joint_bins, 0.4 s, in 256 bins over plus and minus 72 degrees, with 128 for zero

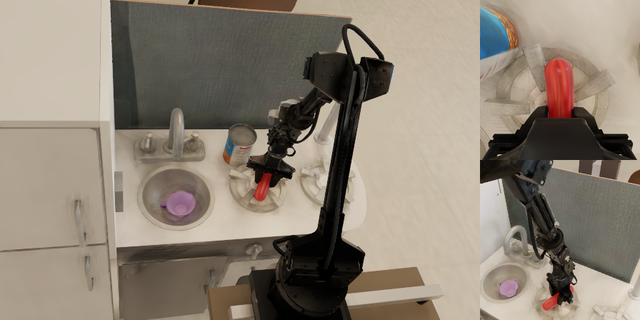R joints -8 41 25 3 25 10, 297 -44 39, -2 0 -100, -36 -93 0, 24. Camera -196 252 768, 58 -26 -77, -17 -97 20

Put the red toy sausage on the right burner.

125 118 129 127 137 126 72
